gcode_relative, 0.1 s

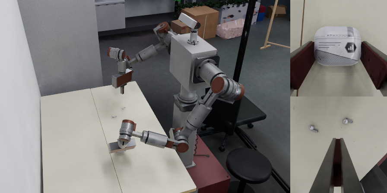R 405 -227 176, 4 -2 -100, -89 -46 -3, 0. L 545 189 35, -3 -56 -83, -100 6 0, 53. Camera 827 1413 1290, -28 -78 -56, -94 34 0

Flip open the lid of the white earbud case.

T2 G91 G1 X0.1 Y-0.1 Z5.6 A-2.0 B0.0 C1.6 S12.7
